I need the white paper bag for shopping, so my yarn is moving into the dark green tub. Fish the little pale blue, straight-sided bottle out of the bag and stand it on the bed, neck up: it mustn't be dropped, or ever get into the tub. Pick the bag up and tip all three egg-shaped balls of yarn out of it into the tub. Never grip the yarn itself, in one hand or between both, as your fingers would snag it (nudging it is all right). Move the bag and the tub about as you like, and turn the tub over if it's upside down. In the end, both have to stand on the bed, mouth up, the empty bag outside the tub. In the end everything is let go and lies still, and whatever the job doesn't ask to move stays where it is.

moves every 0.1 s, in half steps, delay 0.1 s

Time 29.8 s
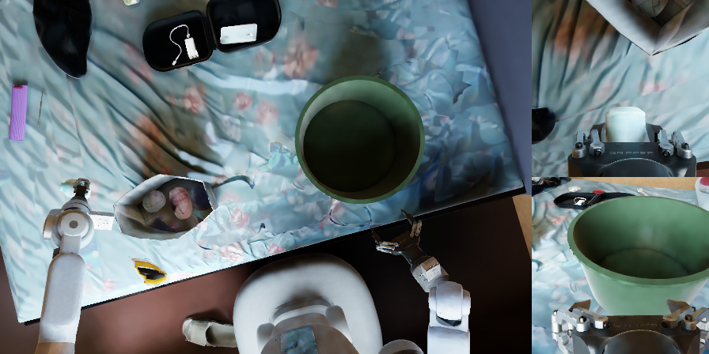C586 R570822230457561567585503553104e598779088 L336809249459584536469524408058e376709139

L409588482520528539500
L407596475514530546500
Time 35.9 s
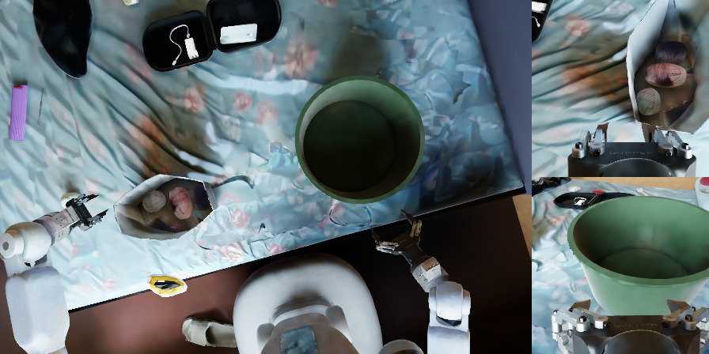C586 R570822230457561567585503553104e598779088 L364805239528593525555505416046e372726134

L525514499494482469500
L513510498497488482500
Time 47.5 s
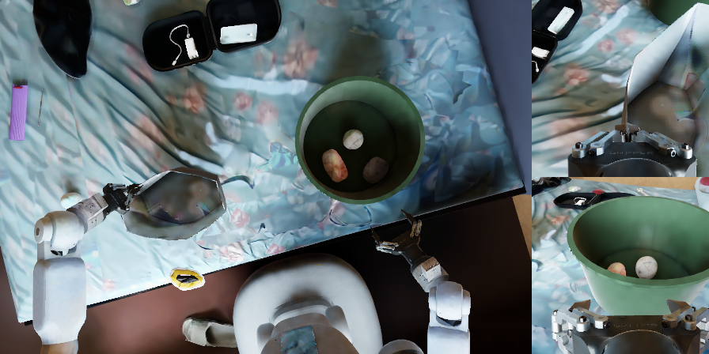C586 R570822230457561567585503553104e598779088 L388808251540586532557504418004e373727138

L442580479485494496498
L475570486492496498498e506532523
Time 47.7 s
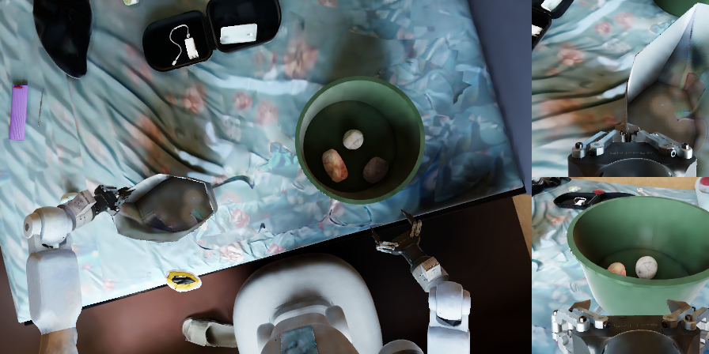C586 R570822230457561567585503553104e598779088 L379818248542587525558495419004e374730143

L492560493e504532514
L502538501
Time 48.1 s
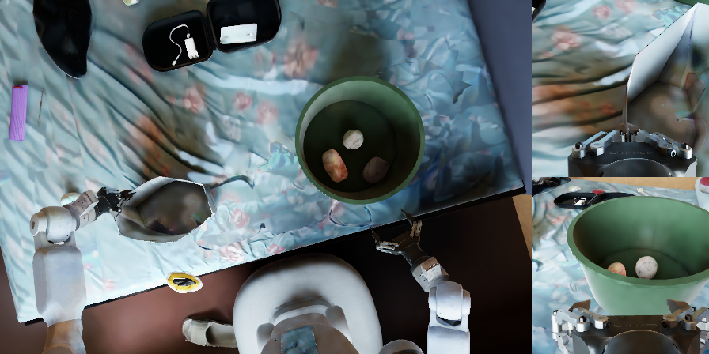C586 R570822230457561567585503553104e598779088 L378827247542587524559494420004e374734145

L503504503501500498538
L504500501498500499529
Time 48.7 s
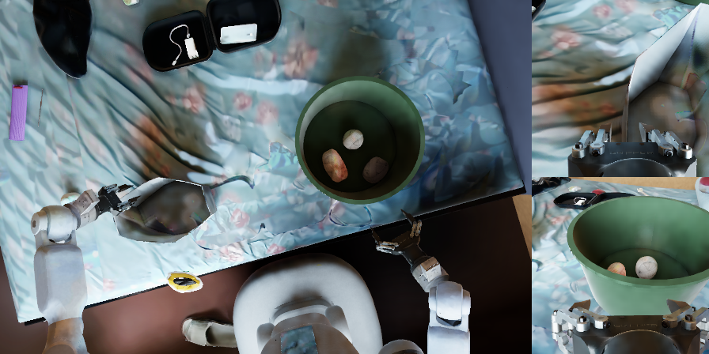C586 R570822230457561567585503553104e598779088 L378828247542587524559493420040e375734146

hold
L488472492
L476444483
L459414476
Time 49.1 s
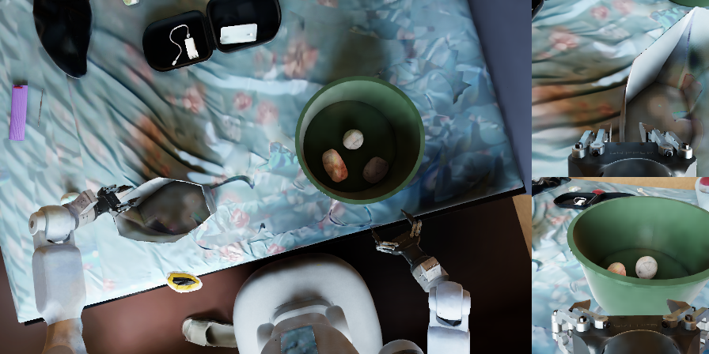C586 R570822230457561567585503553104e598779088 L376822245543587523559493420040e374732144

L454400472
L464418481
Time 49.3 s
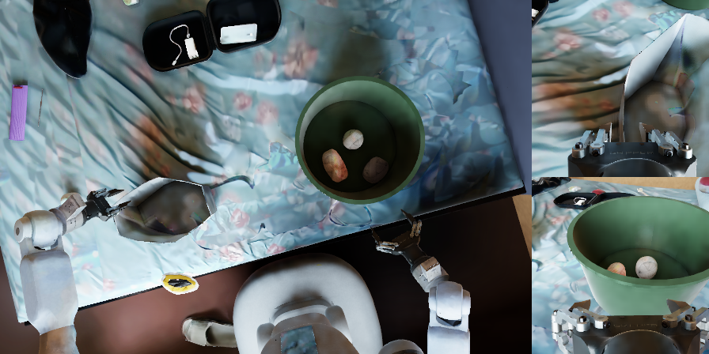C586 R570822230457561567585503553104e598779088 L373815242543587523559492420040e373730142

L472442488
L486474492
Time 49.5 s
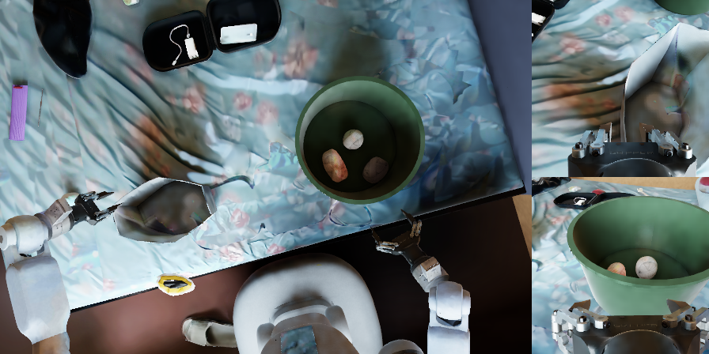C586 R570822230457561567585503553104e598779088 L370808241543587524559493420040e373728140

L492492498
hold
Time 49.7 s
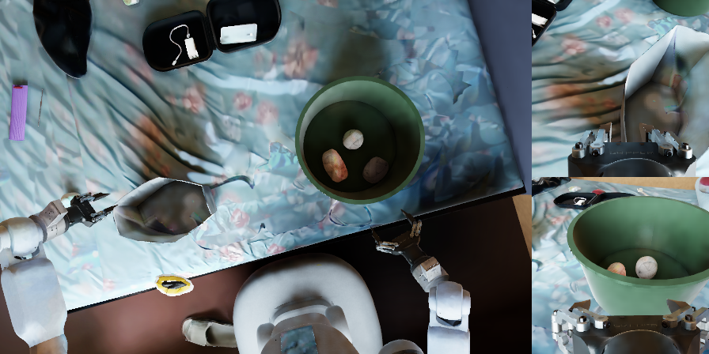C586 R570822230457561567585503553104e598779088 L369805240543587524559493420040e373727139

hold
hold
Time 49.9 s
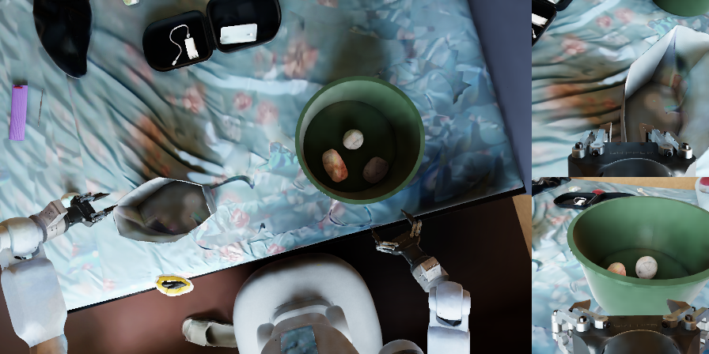C586 R570822230457561567585503553104e598779088 L369805240543587524559493420040e373727139

hold
hold
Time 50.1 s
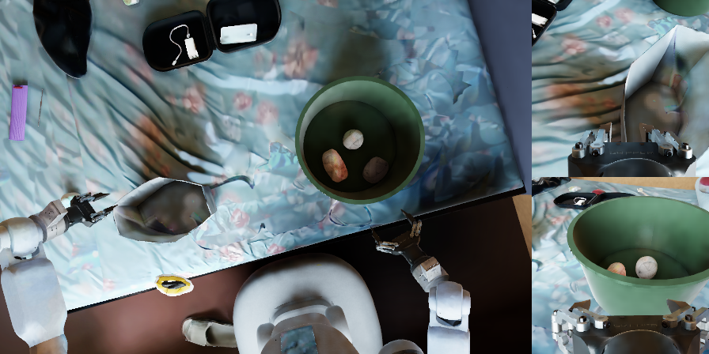C586 R570822230457561567585503553104e598779088 L368805240543587524559493420040e373727139

hold
hold
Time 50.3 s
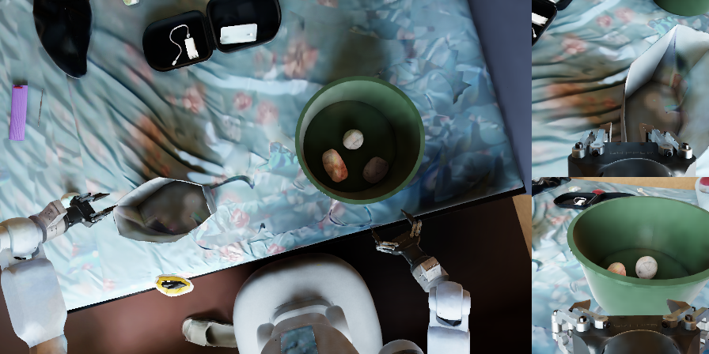C586 R570822230457561567585503553104e598779088 L368805240542587524559493420040e373727139

hold
hold
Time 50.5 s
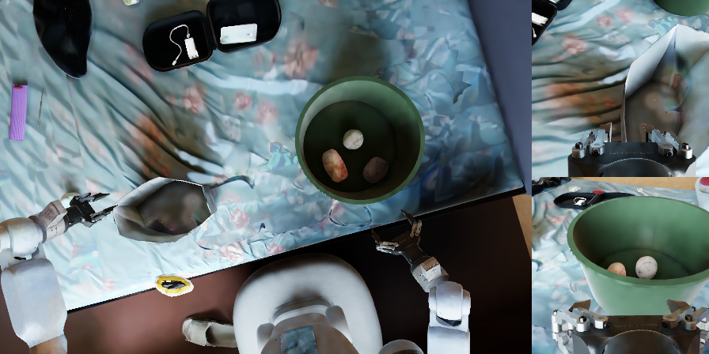C586 R570822230457561567585503553104e598779088 L368805240542587524559493420040e373727139

hold
hold
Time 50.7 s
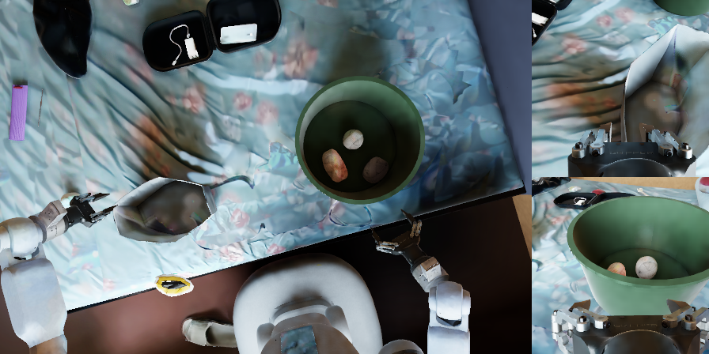C586 R570822230457561567585503553104e598779088 L368805240542587524559493420040e373727139

hold
hold
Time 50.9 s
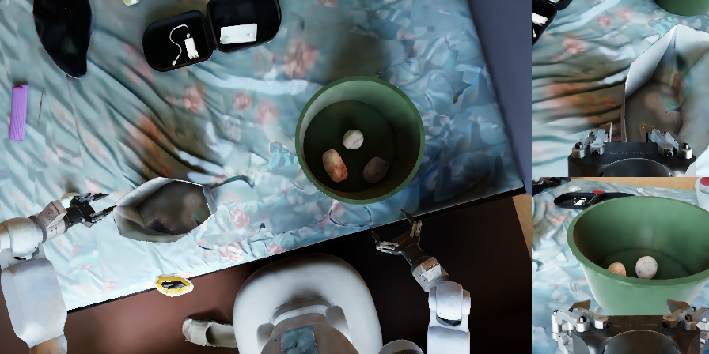C586 R570822230457561567585503553104e598779088 L368805240542587524559493420040e373727139

done
